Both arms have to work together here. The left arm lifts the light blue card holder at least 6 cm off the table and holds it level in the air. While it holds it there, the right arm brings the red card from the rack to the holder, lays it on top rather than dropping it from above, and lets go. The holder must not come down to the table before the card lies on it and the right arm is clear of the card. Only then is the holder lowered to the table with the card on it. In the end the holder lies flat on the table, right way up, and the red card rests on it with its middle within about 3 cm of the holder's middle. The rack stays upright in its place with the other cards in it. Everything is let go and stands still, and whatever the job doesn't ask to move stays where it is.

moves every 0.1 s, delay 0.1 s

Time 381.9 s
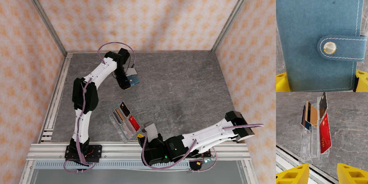C560 R504705306451558565585514551035 L477717390516599505538499407073

hold
hold
hold
hold
hold
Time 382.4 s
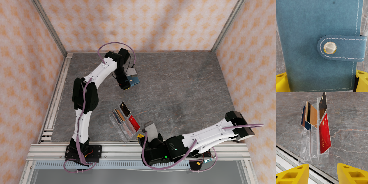C560 R504705306451558565585514551035 L477718390516599505538499407073

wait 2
R493499501498495506500
R487499502496491511500
R488505508495490512500
R490513513496491510500
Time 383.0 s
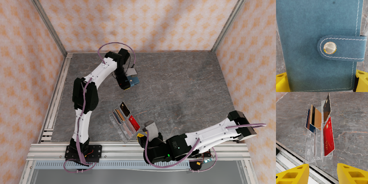C560 R503703307445555563582520554035 L477718390516599505538499407073

R488518513497493506500
R485518510498494503500
R481516508498495502500
R480518508499496501500
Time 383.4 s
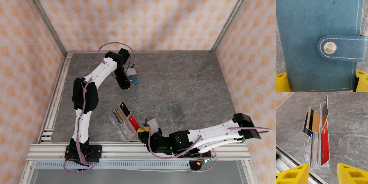C560 R502706313441553561580526555035 L477718390516599505538499407073

R485523509499497499500
R489525510498498498500
R493520506498497498500
R494515502498497499500
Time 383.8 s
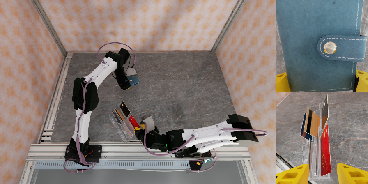C560 R499709316442553562580525554035 L477718390516599505538499407073

R495512499498496500500
R496512499498497499500
R498513499498497499500
R498513499499497498500
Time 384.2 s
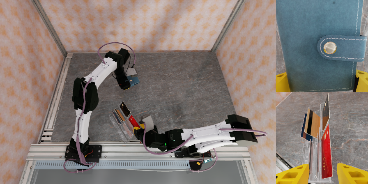C560 R498710317441553561580526555035 L477718390516599505538499407073

R499511499
R498505499
R498501500
hold
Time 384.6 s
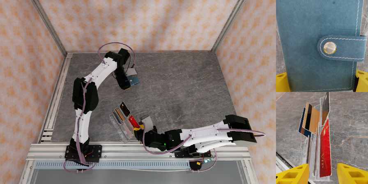C560 R498713316441555559579525556035 L477718390516599505538499407072

hold
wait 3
R502501501
R502501502500501500500
R502500502
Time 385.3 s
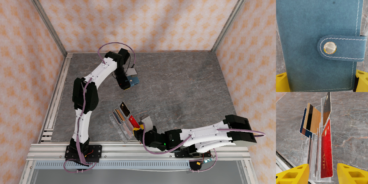C560 R497713316441555559579525556035 L477718390516599505538499407072

hold
hold
hold
R500499500500501501466
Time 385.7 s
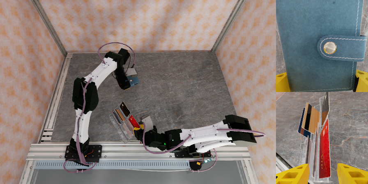C560 R498714317441555559579525556035 L477718390516599505538499407072

R500499500500501501466
R500499500500501501487
hold
hold
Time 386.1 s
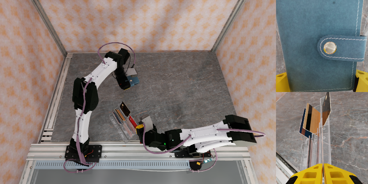C560 R498713317441555559579525556001 L477718390516599505538499407072

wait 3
R502496502500500499500
R502492503
R502487503500500498500
R503482503
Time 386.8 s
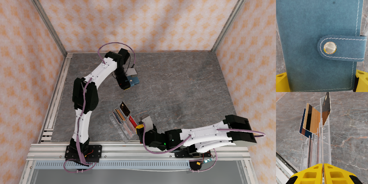C560 R498713317441555559579525556001 L477718390516599505538499407072

R503473503500499497500
R503466502500498497500
R501459507499497500500
R500459511498497502500
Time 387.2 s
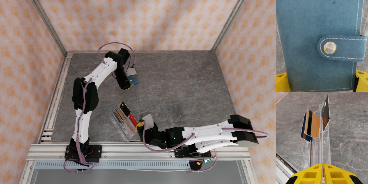C560 R498707318442555560580524555002 L477718390516599505538499407072

R498468511493499510500
R494475506488500517500
R493481505484500524500
R492482508481501530500
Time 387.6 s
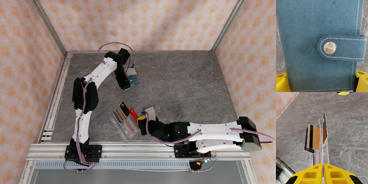C560 R499700323441554560580531551002 L477718390516599505538499407072

R493484514480502533500
R492482518481501535500
R492479523482500538500
R492476525484499539500
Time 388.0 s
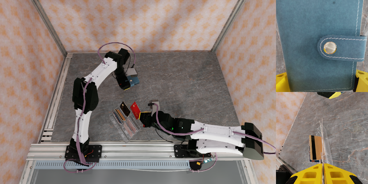C560 R501699330434549557573558535002 L477718390516599505538499407072

R493472528486498540500
R492469530488496541500
R493470536489494540500
R495472539490493539500
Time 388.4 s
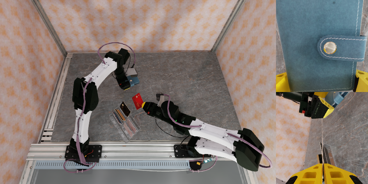C560 R505699346426535558550586512002 L477718390516599505538499407072

R498472544491491539500
R500471547494490538500
R500478544496490533500
R496480538500491529500
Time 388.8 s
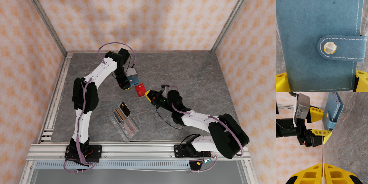C560 R510704365422523558523597492002 L477718390516599505538499407072

R485479535505492520500
R478481536508494512500
R470484531510495508500
R467491527509496505500
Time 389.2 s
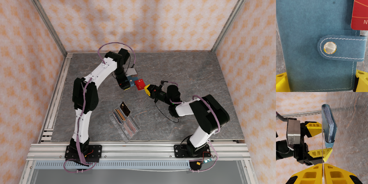C560 R508708378420515557508599485002 L477718390516599505538499407072

R466498520507495504500
R465499514506495503500
R475493510506496503500
R484491505505497502500
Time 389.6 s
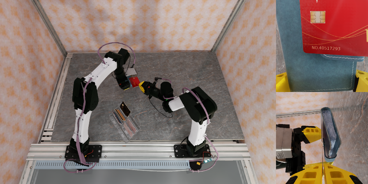C560 R500711384418513555507599487002 L477718390515599505538499407072

R491491502504498502500 L502500499
R492491502504498502500 L502500499
R492491502504497502500 L502500499
R492491502504497502500 L502500499
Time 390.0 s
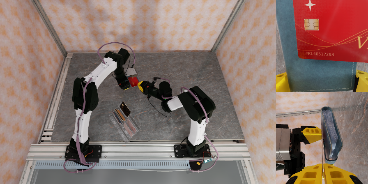C560 R498711385418513555507599488002 L477718390515599505538499407072

R492491501504497502500 L502500499
R494493500503498502500 L502500499
R496495499503498501500 L502500499
R499498499 L502500499
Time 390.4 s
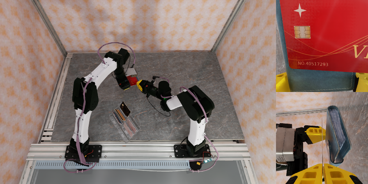C560 R497709386417510555505599490002 L477718390515599505538499407072

R499499499
hold
hold
hold
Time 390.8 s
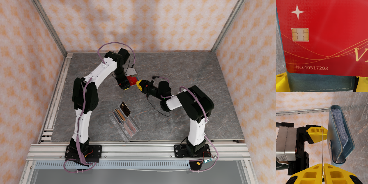C560 R496709385417509555505600491002 L477718390515599505538499407072

hold
hold
hold
hold
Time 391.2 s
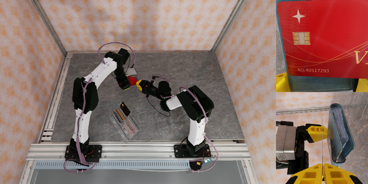C560 R496709385416509554505600491002 L477718390515599505538499407072

R499503502
R497505504501501501500
R497510504500501500500
R498512502
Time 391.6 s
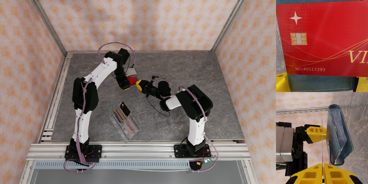C560 R496710386416509554505600492002 L477718390515599505538499407072

R499507501
R499502501
R499502500
R499502500
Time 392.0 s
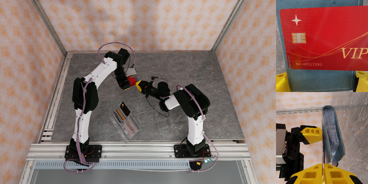C560 R495712386416508554505600492002 L477718390515599505538499407072

R500502500
R500502501
R500502501499501500532
R501502501499501500532
R501502501499501500520
hold
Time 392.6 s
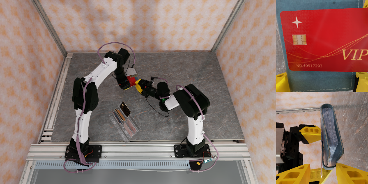C560 R495712386416508553505600492032 L477718390515599505538499407072

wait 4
R505500498
R510499494498501499500
R520498487498503499500
R530497481497504499500
R538489477498506499500
R543481479500507500500
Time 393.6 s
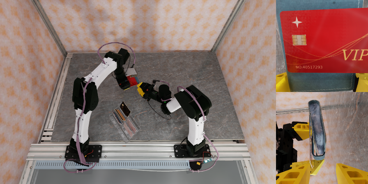C560 R498716382417513554507599488032 L477718390515599505538499407072

R540483481501507501500
R534489483500506500500
R522495488499504500500
R514495493
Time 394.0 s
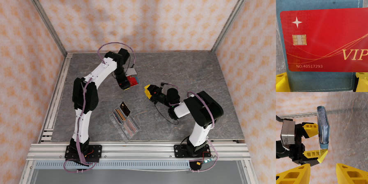C560 R510712376420513559507599487032 L477718390515599505538499407072

R509495497
R508496497
R508496497
R508496497
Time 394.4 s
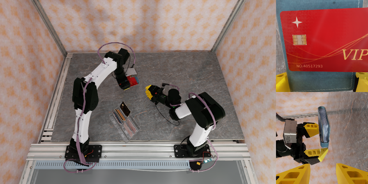C560 R511711375421513560507599488032 L477718390515599505538499407072

R506497498
R504499499
R502502499
R501503499
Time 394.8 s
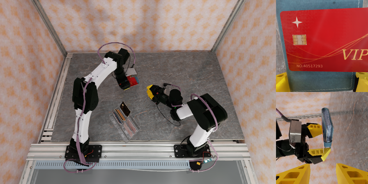C560 R512710375421512561506599489032 L477718390515599505538499407072

R500502500
hold
hold
hold
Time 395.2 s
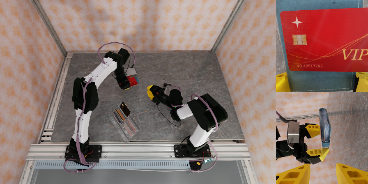C560 R512710374422513561506599487032 L477718390515599505538499407072

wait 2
L502506504502500499490
L504512508504500498490
L504526508504500498490
L504535508504500498490
L503539506503500498490
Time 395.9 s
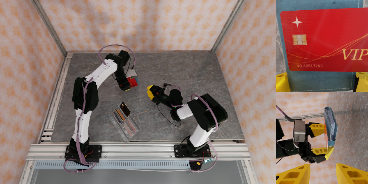C560 R512711374422513561506599487032 L477722391516599506538499407072

L503540506503500498490
L503535505502500499490
L502531503
L501525501500500500490
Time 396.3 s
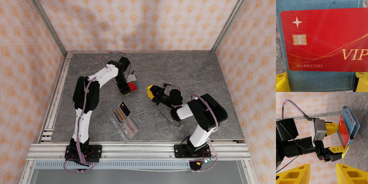C560 R512711374422513561506599487032 L477735390516599505538499407072

L500522499
L500516500
L500511500
L500507501
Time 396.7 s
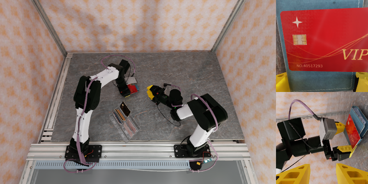C560 R513711374422513561506599487032 L476740389516599505538499407072

L500506501
L500506500
L500506499
L499506499498500500522
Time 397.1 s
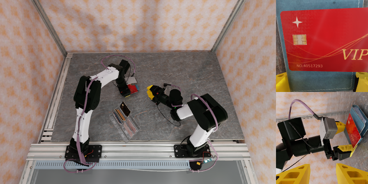C560 R513711374422513561506599487032 L477740390516599506538500407072

L499504499498500501522
L500502499499500500518
hold
hold
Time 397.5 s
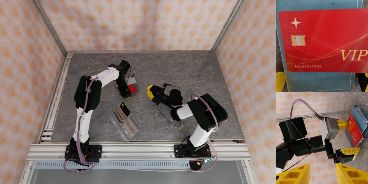C560 R513711374422513561506599487032 L477741390516599505538499407092

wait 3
L497495497499500501500
L494489494498500501500
L493482493497500502500
L491475491497500502500
L489463491497500502500
L489451494
L492442501503500499500
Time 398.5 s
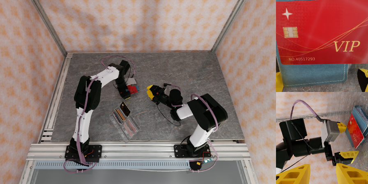C560 R512710375422513561506599487032 L476739387514599500538495408092

L493437506506500497500
L494445505506500497500
L495455502506501498500
L495465499504501498500
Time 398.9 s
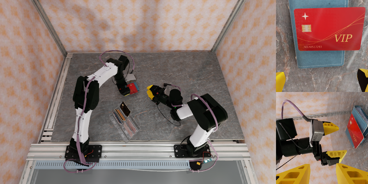C560 R512710375422513561506599487032 L475731389514599502539496408092

L496470498504501499500
L496470499504501498500
L497471500505501498500
L497472501505501498500
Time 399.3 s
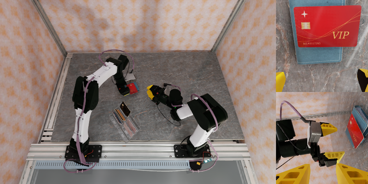C560 R512710375422513561506599487032 L474729388514599501539496408092

L498478502504501498500
L499489502
hold
L500505499
